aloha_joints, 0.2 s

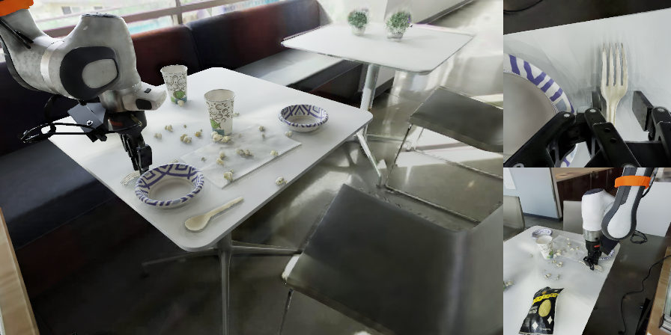R joints 13 20 5 -148 -6 167 23, 409 141 19, 0 0 -100, 1 100 0, 37. Camera 218 -531 473, 51 64 -58, 78 -63 -2
[0.219, 0.341, 0.091, -2.590, -0.111, 2.923, 0.410, 0.42]

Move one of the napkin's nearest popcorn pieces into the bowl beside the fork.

[0.215, 0.330, 0.095, -2.592, -0.107, 2.911, 0.406, 0.41]
